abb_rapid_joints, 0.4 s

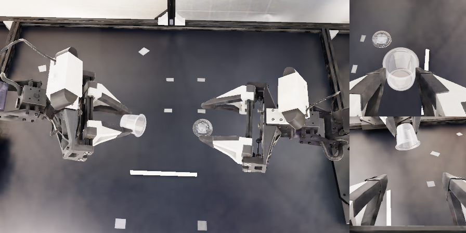R joints -8 -11 65 -1 -43 1, 50 -80 182, 10 98 -19, 99 -11 -1, 58. L joints 7 -14 52 0 -5 -1, 50 66 168, 10 -84 -54, -99 -13 1, 31. Camera -196 -31 697, 44 1 -90, 3 -100 0
T_ROB_R: MoveAbsJ [-7.9,-11.0,64.7,-1.5,-42.6,1.1], vmax, fine, tool0;
T_ROB_R: g_MoveTo 57.7;
T_ROB_L: MoveAbsJ [6.7,-14.2,51.5,0.2,-4.8,-0.8], vmax, fine, tool0;
T_ROB_L: g_MoveTo 30.7;

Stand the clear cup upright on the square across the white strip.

T_ROB_R: MoveAbsJ [-3.1,-0.7,63.4,-0.7,-69.1,0.3], vmax, fine, tool0;
T_ROB_R: g_MoveTo 58.2;
T_ROB_L: MoveAbsJ [2.1,-14.9,55.9,0.4,-27.2,-0.4], vmax, fine, tool0;
T_ROB_L: g_MoveTo 20.2;
